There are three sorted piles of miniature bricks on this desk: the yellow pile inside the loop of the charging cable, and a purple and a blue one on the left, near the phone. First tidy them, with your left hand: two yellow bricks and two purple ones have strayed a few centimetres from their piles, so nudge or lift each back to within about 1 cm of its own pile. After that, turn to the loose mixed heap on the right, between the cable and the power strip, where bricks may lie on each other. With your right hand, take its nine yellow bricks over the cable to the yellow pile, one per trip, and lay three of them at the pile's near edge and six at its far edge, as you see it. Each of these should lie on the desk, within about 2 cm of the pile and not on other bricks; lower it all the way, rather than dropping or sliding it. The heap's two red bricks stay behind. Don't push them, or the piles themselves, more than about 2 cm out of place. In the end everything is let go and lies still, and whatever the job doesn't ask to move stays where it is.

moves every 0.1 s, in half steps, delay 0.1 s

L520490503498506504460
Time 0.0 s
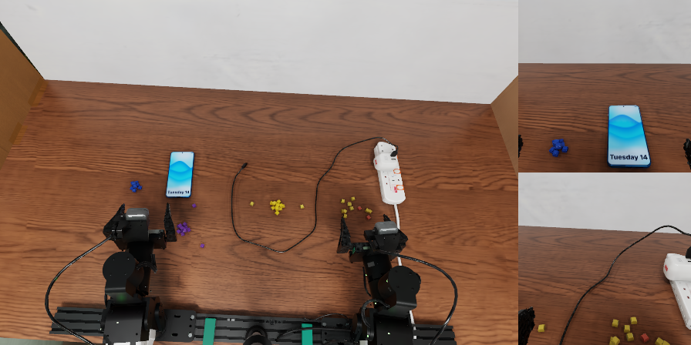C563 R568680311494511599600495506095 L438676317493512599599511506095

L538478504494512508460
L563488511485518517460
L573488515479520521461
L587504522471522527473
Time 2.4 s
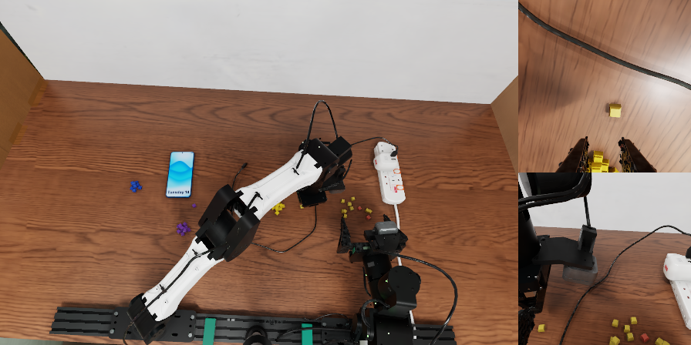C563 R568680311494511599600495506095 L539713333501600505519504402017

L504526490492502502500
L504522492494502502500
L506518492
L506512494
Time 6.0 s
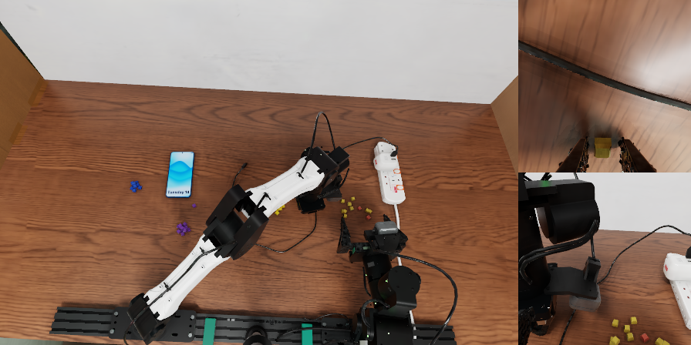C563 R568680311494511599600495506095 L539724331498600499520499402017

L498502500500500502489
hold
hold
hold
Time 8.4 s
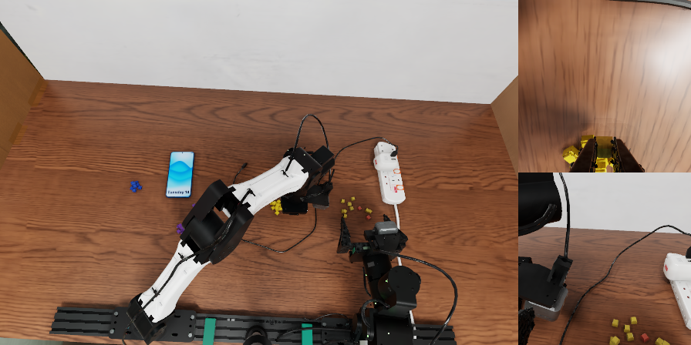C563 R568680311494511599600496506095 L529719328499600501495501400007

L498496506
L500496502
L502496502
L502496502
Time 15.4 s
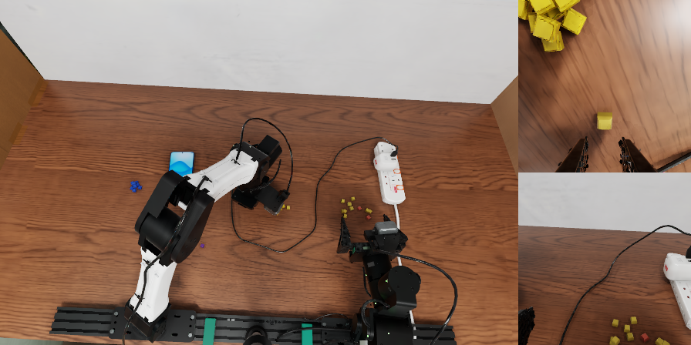C563 R568680311494511599600496506095 L500720333500600502450502413017

L500526500
L500524498
L498522496496496504500
L496516496496496504500
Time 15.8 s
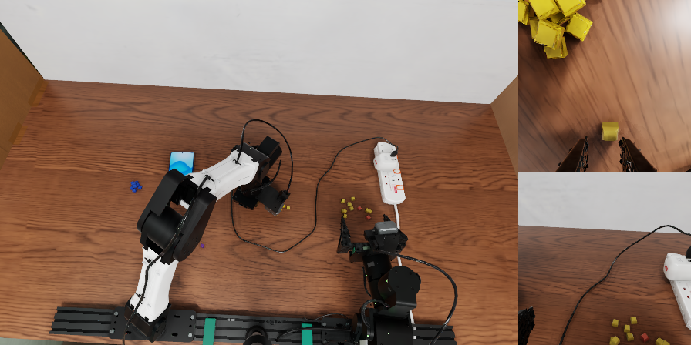C563 R568680311494511599600496506095 L500722333500600502451502413017

L498512498
L498508500
L498508500
L498508500
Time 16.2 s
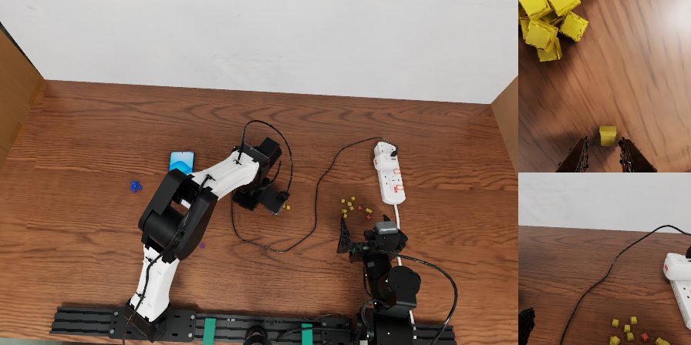C563 R568680311494511599600496506095 L500723333500600501451501413017

L500504500
hold
L502498504
L502498504
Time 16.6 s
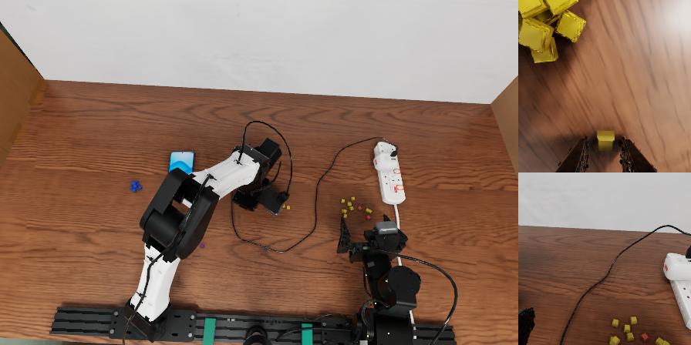C563 R568680311494511599600496506095 L500724333499600500452500412017

L502498504
L502498504
L502498504
L502498504
hold
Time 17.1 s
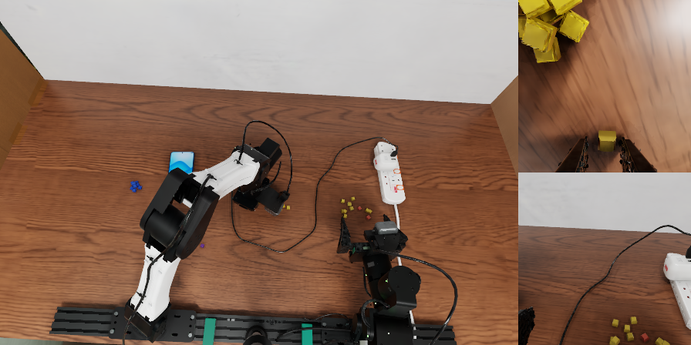C563 R568680311494511599600496506095 L500724333499600500452500412017

hold
hold
hold
L500500500500502500488
L500500500500500498488
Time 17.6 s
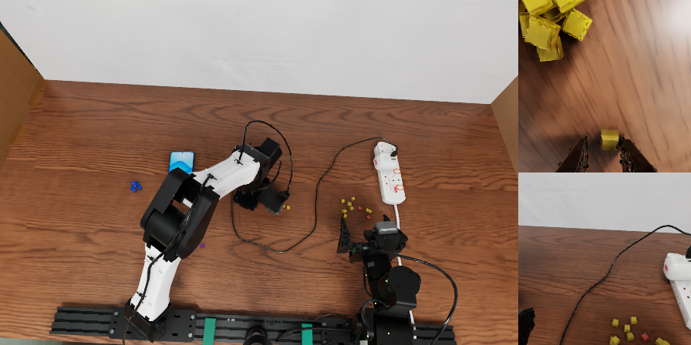C563 R568680311494511599600496506095 L500724333499600501452500412009

hold
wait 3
L504470502506502496500
L506442508510502492500
L506432506512502491500
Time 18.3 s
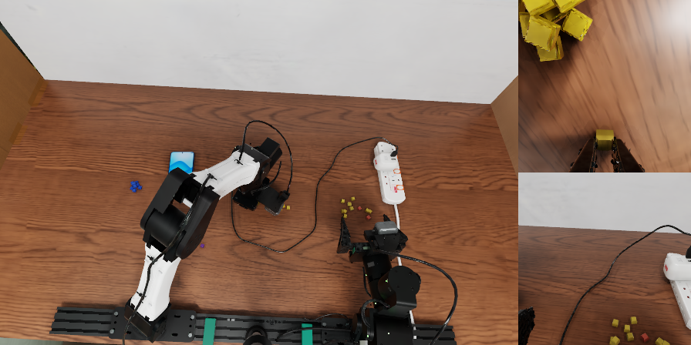C563 R568680311494511599600496506095 L500723333499600501452501412007

L504422502512500491500
L520436505510480492500
L539452510508460492500
L552462506504432492500
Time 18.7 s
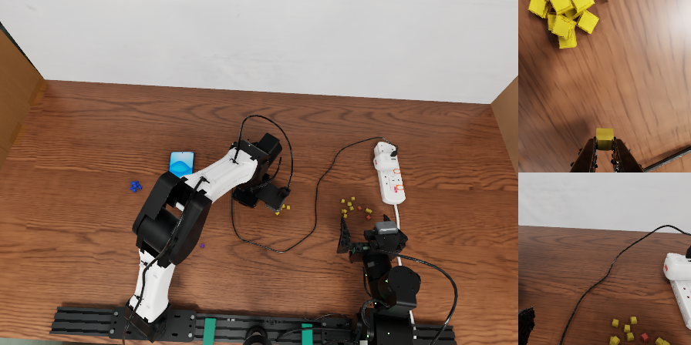C563 R568680311494511599600496506095 L501716334502600504458505409007

L560472491500410492500
L553492484496402492500
L547504482494400494500
L523520479492422498500
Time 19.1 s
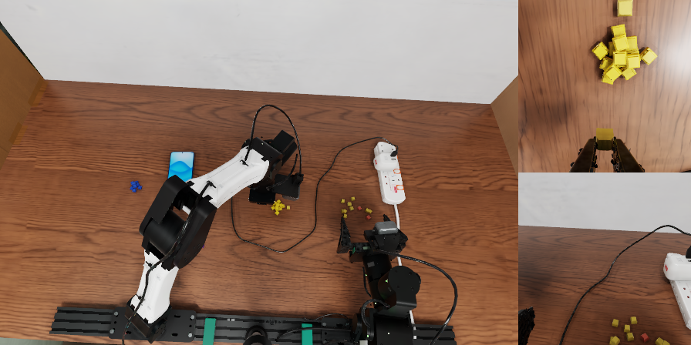C563 R568680311494511599600496506095 L511712333504600506498506400007

L505530476492446502500
L495530482492468504500
L491532484492482506500
L495528486494490504500
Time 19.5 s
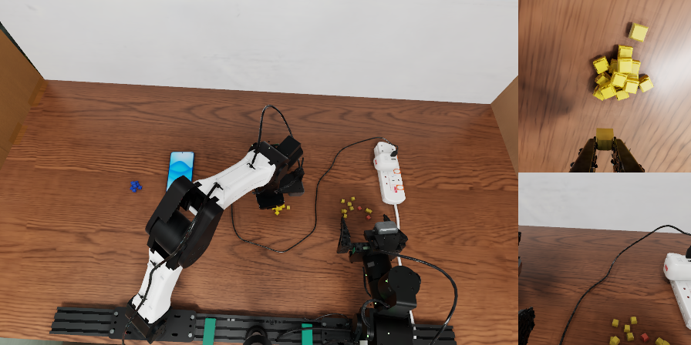C563 R568680311494511599600496506095 L512715332502600503519503402007

L495522488496494504500
L495518488
L495516488
L495516488
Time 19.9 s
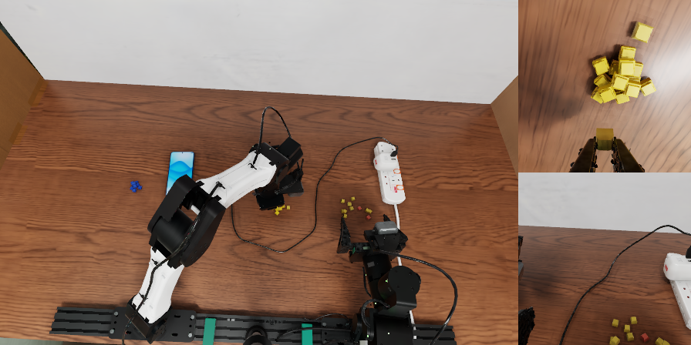C563 R568680311494511599600496506095 L512716331501600503521502402007

L495516488
L496516490
L496512492
L498506496
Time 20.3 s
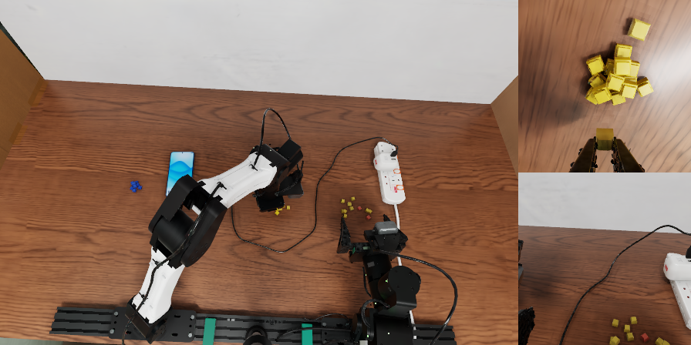C563 R568680311494511599600496506095 L512718330500600501522501402007

hold
hold
hold
hold
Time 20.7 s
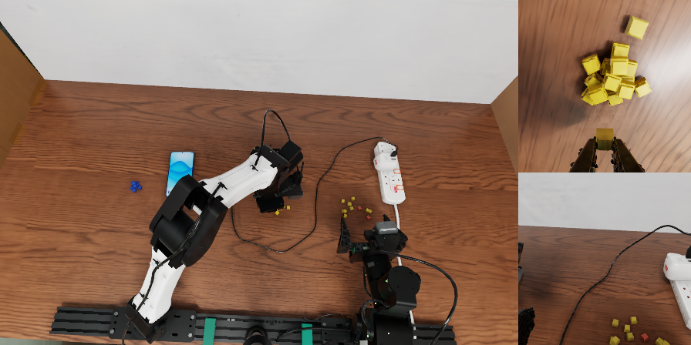C563 R568680311494511599600496506095 L512718330500600501522501402007

L500506500
L502512500498500500500
L502520498
L502526500496500502500
L500524500
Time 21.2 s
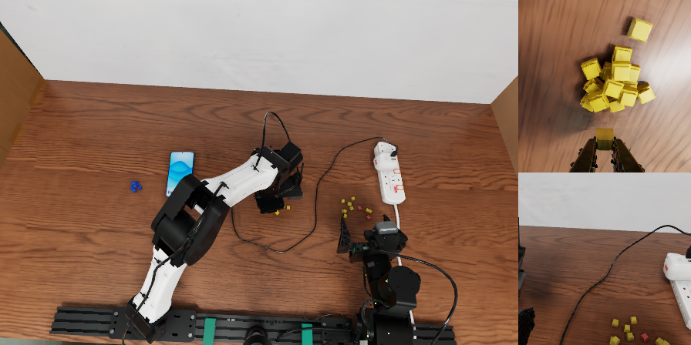C563 R568680311494511599600496506095 L512721330500600501522501402007

L500520500
L502512502498500500500
L502508500
L502506500
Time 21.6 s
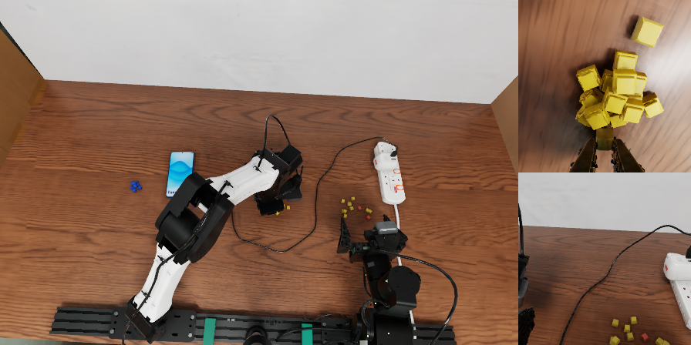C563 R568680311494511599600496506095 L512724330499600499522500402007

hold
hold
hold
L502502500498500500510
L502502500498500500510
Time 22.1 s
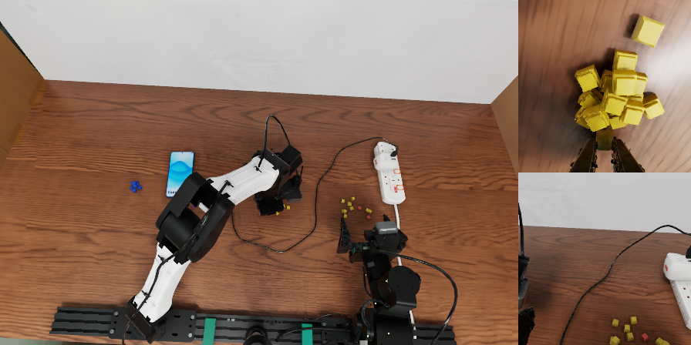C563 R568680311494511599600496506095 L512724330499600499522500402009

L502502502500500500507
L502502506
L502502508
L502502508
L507474512506500494500
L511444516512500489500
L509432512512500489500
L506422508512500489500
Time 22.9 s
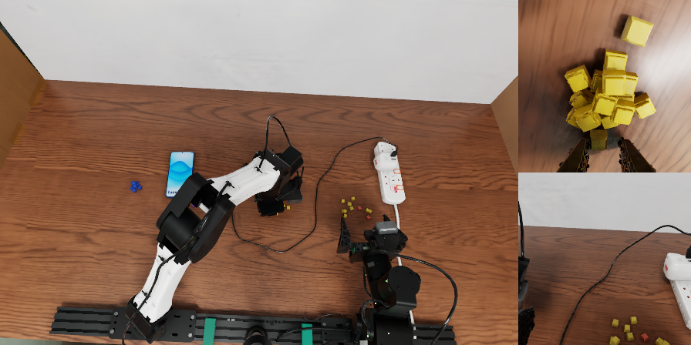C563 R568680311494511599600496506095 L512723329499600499522499402016

L484426497512508489505
L463438482512516491505
L426454457510532496500
L402462450510542498500
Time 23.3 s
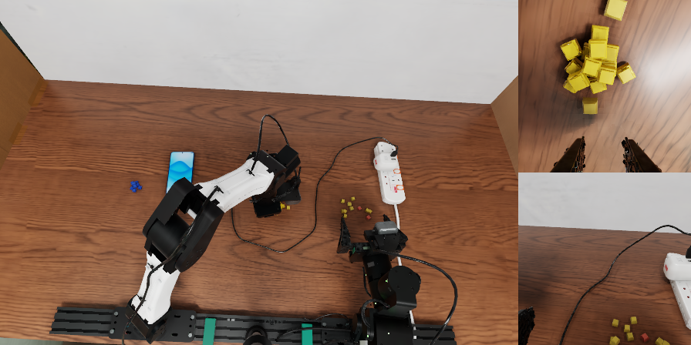C563 R568680311494511599600496506095 L507718324501600502516502401021

L379468439510552500500
L375470436512558499500
L373474432512562499500
L377478433512564499500
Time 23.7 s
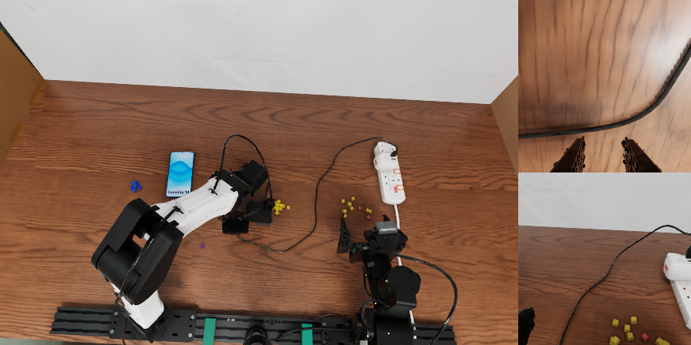C563 R568680311494511599600496506095 L485716311501600503493503400021

L393484443512560499500
L410488452512554499500
L445496472510542500500
L469500487508530498500
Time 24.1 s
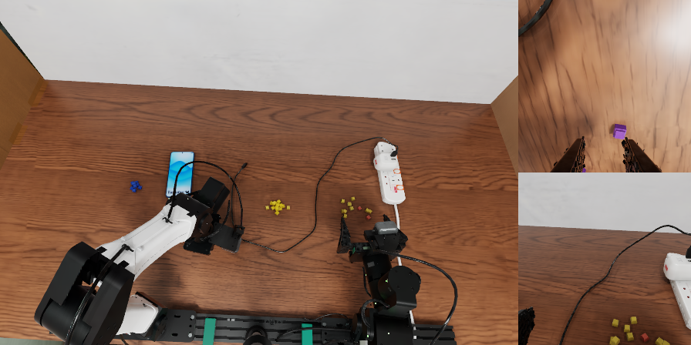C563 R568680311494511599600496506095 L468716301501600506470506405021

L488510497500520500500
L490518494494512502500
L496514496494508502500
L496510496496504500500
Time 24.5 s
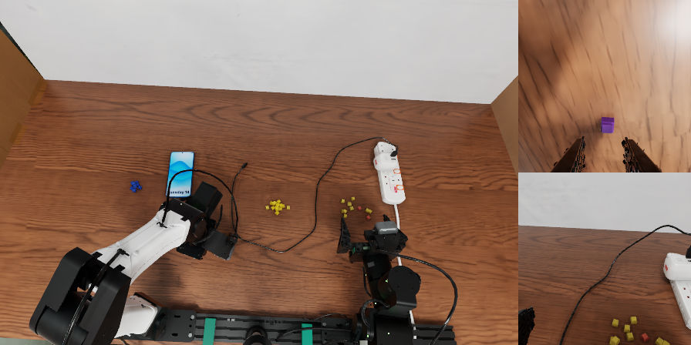C563 R568680311494511599600496506095 L467719300500600504463504407021

hold
hold
hold
hold
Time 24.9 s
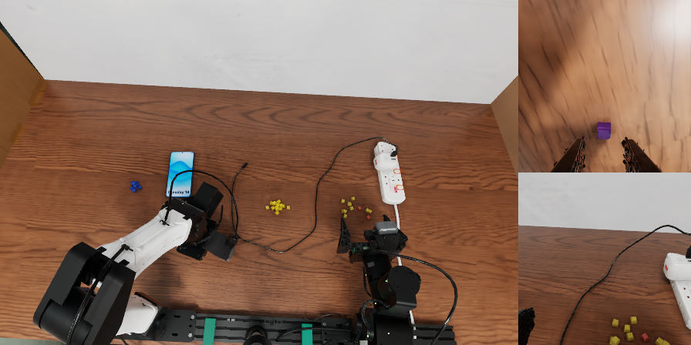C563 R568680311494511599600496506095 L467720300500600504463504407021

hold
hold
hold
hold
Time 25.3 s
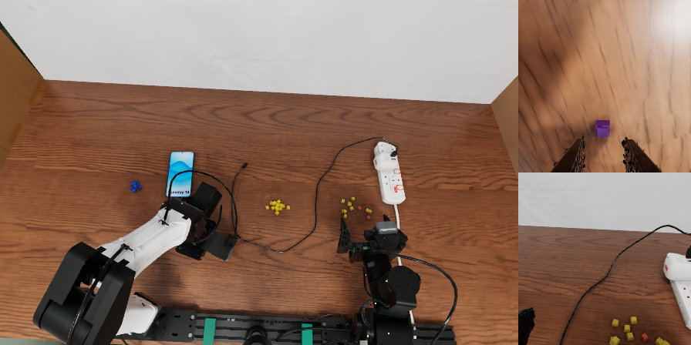C563 R568680311494511599600496506095 L466720300500600504462503407021

hold
hold
L502502502
L502506506500498500500
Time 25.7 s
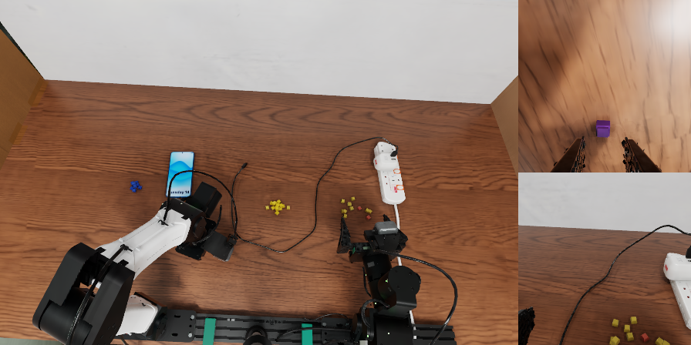C563 R568680311494511599600496506095 L467720300501600504462504407021

L502510506
L502514504
L500520500494498504500
L498524498492498504500
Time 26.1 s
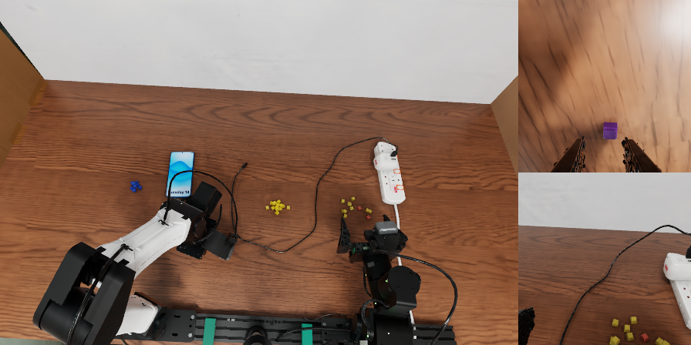C563 R568680311494511599600496506095 L467720301501600505462505407021

L498522498492498504500
L500518500496498502500
L500512500
L500510500
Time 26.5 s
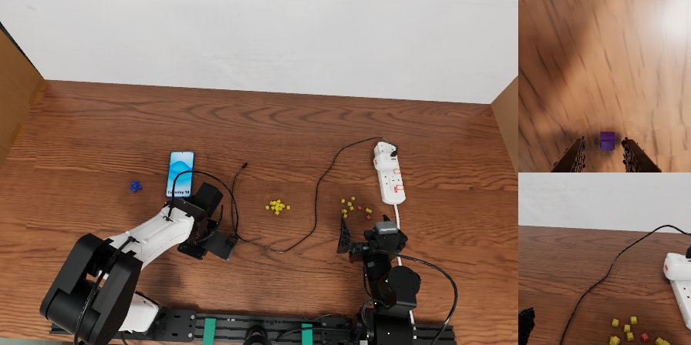C563 R568680311494511599600496506095 L467722301500600503462503407021

L498510498
L498510498
L498510498
L498510498
L498506498
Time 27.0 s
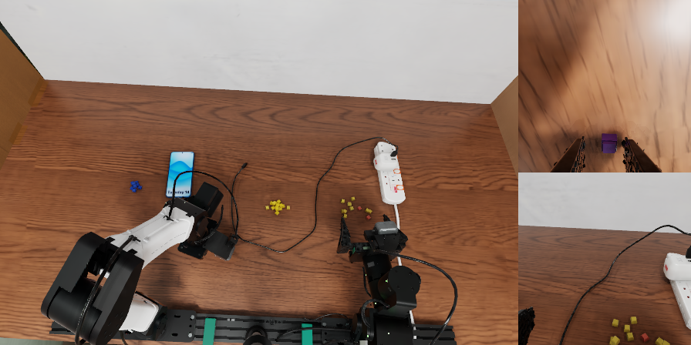C563 R568680311494511599600496506095 L467723301500600502462502407021

hold
hold
hold
L500500500498498502485
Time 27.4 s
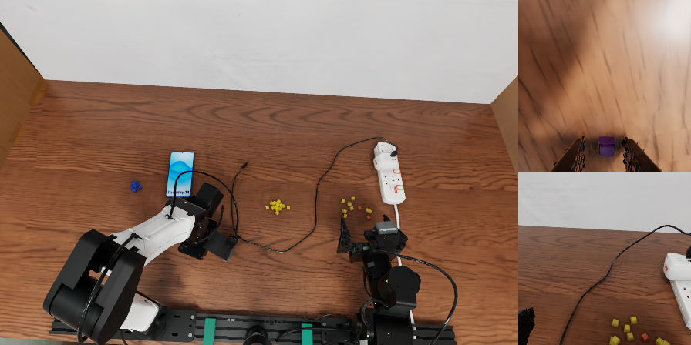C563 R568680311494511599600496506095 L467724301500600501463501407021

L500500500500498502485
L502500502500500500495
hold
hold
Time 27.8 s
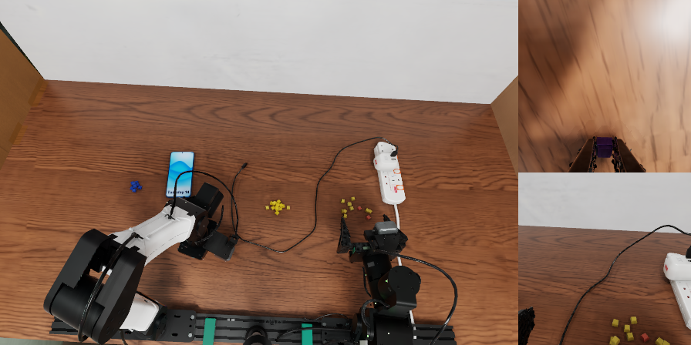C563 R568680311494511599600496506095 L467724301499600501463501407008

hold
L506478510510502496500
L509456518518502491500
L507444512520502491500
L504442506518502491500
L491452524510502498500
L484458553506502500500
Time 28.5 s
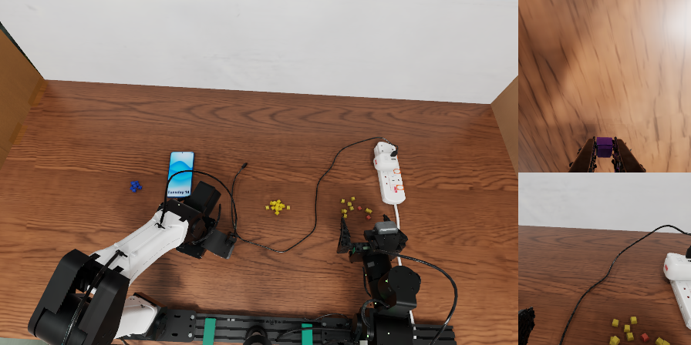C563 R568680311494511599600496506095 L467717302503600508464508407008

L471466573506504500500
L461478572504508502500
L465502532498510504500
L478516501494512504500
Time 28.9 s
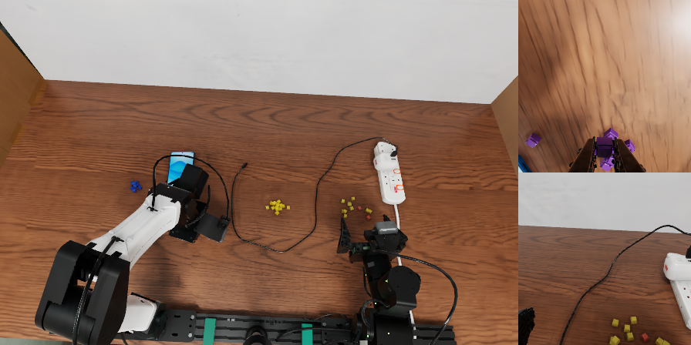C563 R568680311494511599600496506095 L461715312501600509466509406008

L490518492494510502500
L494518490494508502500
L496514492494506502500
L496510492496504502500
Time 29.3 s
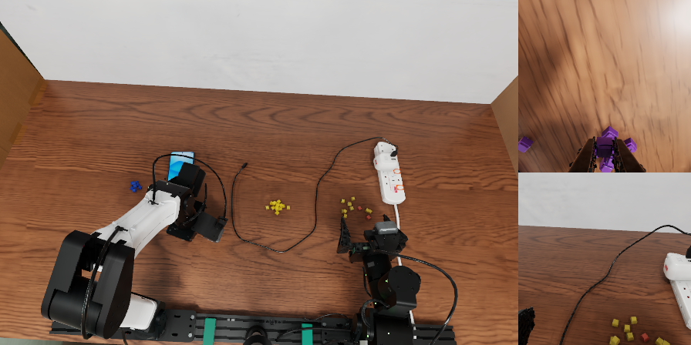C563 R568680311494511599600496506095 L460717311500600505463505407008

L496506494
L496502496
L496502496
L496502496
L496502496
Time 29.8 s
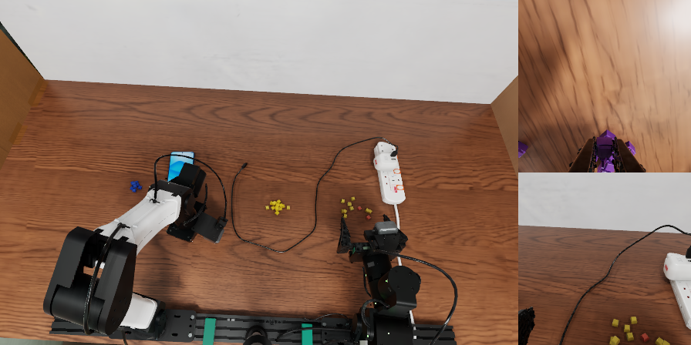C563 R568680311494511599600496506095 L460718311500600505463504407008

L498502496
L498502496
hold
hold
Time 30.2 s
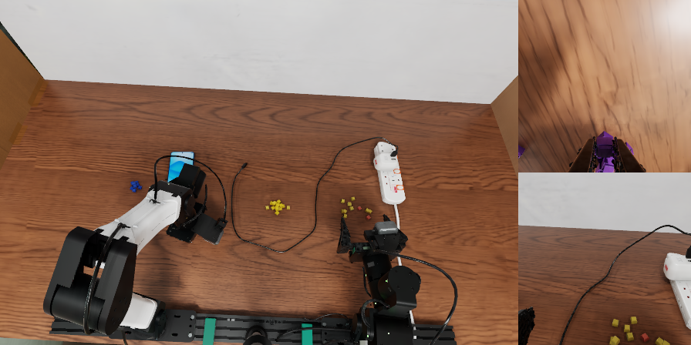C563 R568680311494511599600496506095 L460718310500600504462504408008

hold
hold
L498512502498498500500
L498526504494498502500
L498530500492498502500
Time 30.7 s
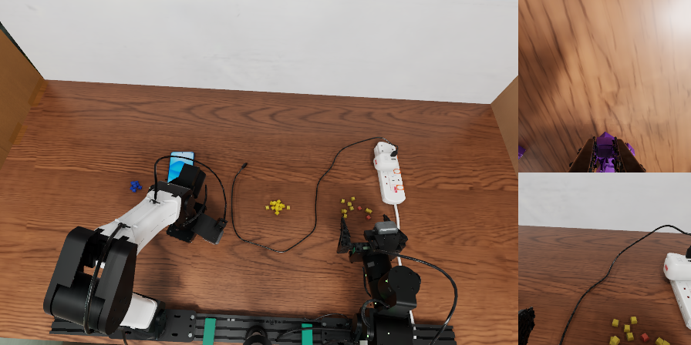C563 R568680311494511599600496506095 L460720311500600504462504408008

L498526496492498502500
L500516500
L500514498496500502500
L500510496
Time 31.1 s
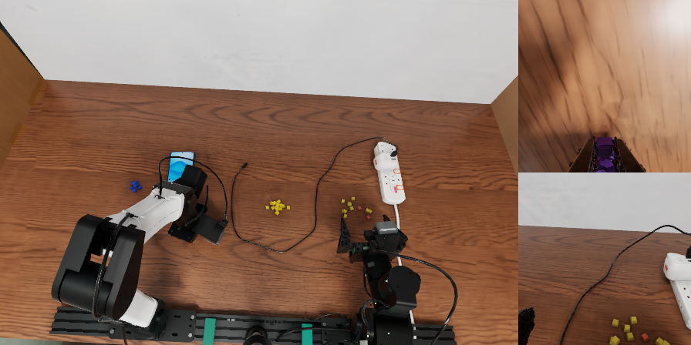C563 R568680311494511599600496506095 L460723311499600501462501407008

L498508496
L500506498
L500504498
L500504498
L500504498
hold
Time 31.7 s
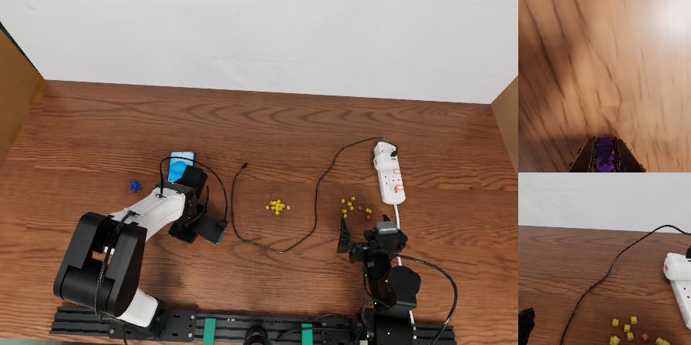C563 R568680311494511599600496506095 L459724311499600500462500407008

hold
hold
hold
L500500500498500500510
L500500500500500500510
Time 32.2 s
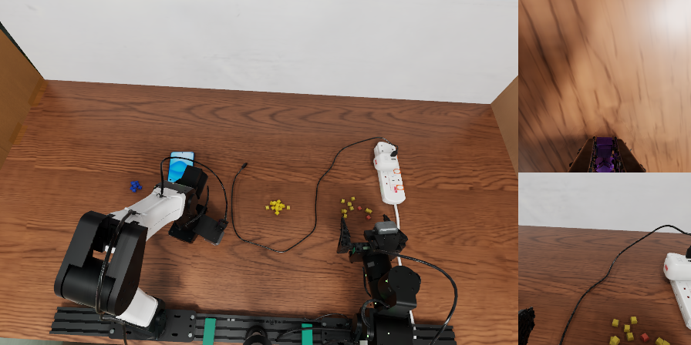C563 R568680311494511599600496506095 L459724311498600500462499407010

L502500502500500500507
L502500506
L502500506
L502500506
L505478514510500496500
L509456522520500493500
L507444516522500493500
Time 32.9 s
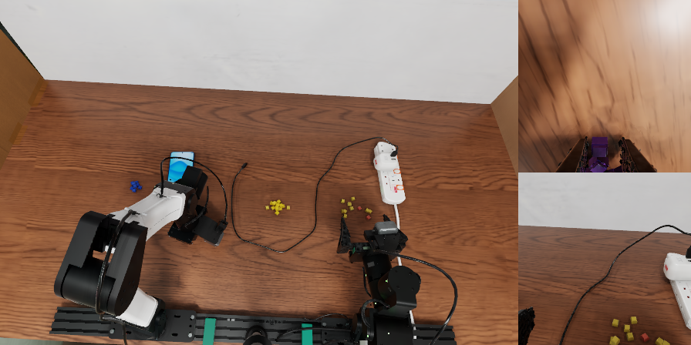C563 R568680311494511599600496506095 L459723311498600501462500407017

L504438508518500493500
L503452524510484496500
L506464546504468496500
L505468574506444494500
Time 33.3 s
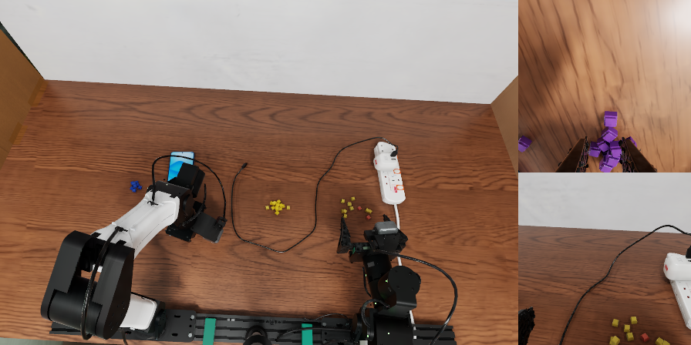C563 R568680311494511599600496506095 L460716314500600507466507406017

L500476580502424494500
L493482576500410492500
L494484578500402492500
L493486572500408492500
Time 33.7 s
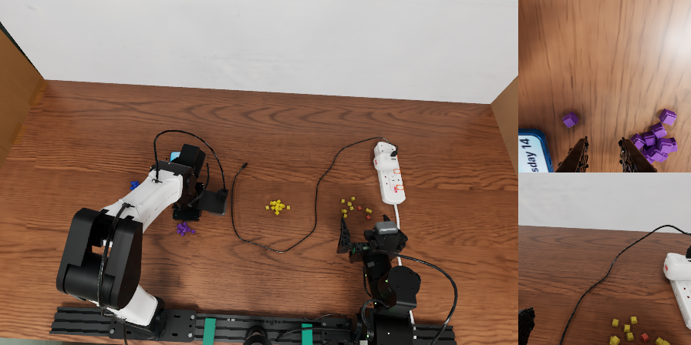C563 R568680311494511599600496506095 L460714326500600507503507400017

L495490566500414492500
L493504532498436496500
L492518504494456498500
L494518496494474498500
